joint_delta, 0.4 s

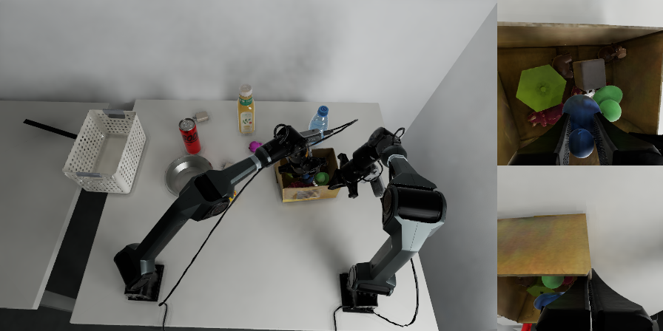R joints -8 101 -65 28 68 63, 287 -244 92, -8 43 -90, -99 -12 3, 3. L joints -52 143 -137 -5 68 -57, 326 -165 89, 14 -33 -93, 7 -94 34, 25. Camera -167 -8 939, 52 3 -85, 5 -100 -1

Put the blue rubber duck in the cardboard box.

R499500501501505501497 L489532473526535412475
